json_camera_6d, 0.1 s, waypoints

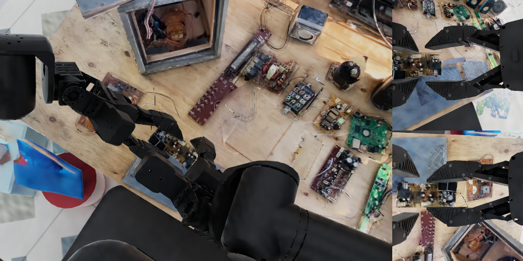R -20 54 833, -20 -28 94, 62 -78 -11, 59. L -54 28 840, 66 36 66, -60 78 18, 43. Camera 1003, 0 -22 -98
{"right": {"position": [-0.020, 0.054, 0.833], "rotation": [-0.761, -0.560, -0.328, 0.619, -0.778, -0.106], "gripper": 0.059}, "left": {"position": [-0.054, 0.028, 0.840], "rotation": [0.445, 0.516, -0.732, -0.604, 0.776, 0.180], "gripper": 0.043}}

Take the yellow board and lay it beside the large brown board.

{"right": {"position": [-0.015, 0.058, 0.823], "rotation": [-0.758, -0.566, -0.326, 0.623, -0.775, -0.103], "gripper": 0.060}, "left": {"position": [-0.065, 0.023, 0.842], "rotation": [0.445, 0.512, -0.735, -0.604, 0.777, 0.176], "gripper": 0.000}}
